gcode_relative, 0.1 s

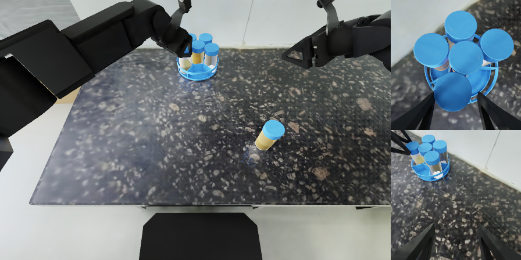R 623 -231 169, 58 48 -65, 62 -78 -2, 56. L 727 65 101, 42 -40 -82, -67 -74 2, 56. Base. Camera 219 25 458, 50 0 -87, 0 -100 0

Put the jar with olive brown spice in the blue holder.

T1 G91 G1 X0.0 Y0.0 Z0.0 A0.0 B0.0 C0.0 S57.2
T2 G91 G1 X-14.5 Y-10.5 Z14.0 A-0.3 B-1.0 C-0.8 S56.8
